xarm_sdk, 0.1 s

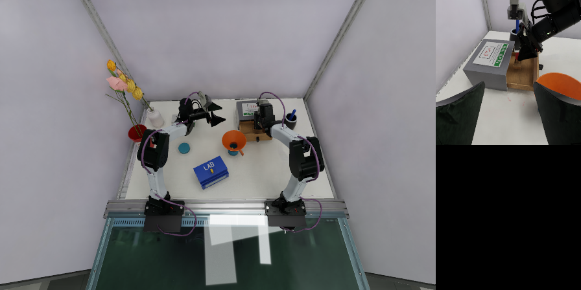R 464 -206 105, 76 7 -64, -9 100 0, 24. L 451 8 220, 26 -97 0, -97 -26 0, 79. Camera -170 0 962, 50 3 -87, 0 -100 -3
right.set_servo_cartesian([464.0, -206.4, 104.6, 179.7, 49.9, -175.3])
right.set_gripper_position(232)
left.set_servo_cartesian([451.2, 7.6, 220.0, -64.5, -89.8, 169.3])
left.set_gripper_position(777)

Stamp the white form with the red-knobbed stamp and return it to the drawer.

right.set_servo_cartesian([472.2, -216.1, 79.8, 183.9, 50.7, -172.9])
right.set_gripper_position(107)
left.set_servo_cartesian([451.1, 7.7, 220.3, -79.4, -89.9, 184.2])
left.set_gripper_position(782)
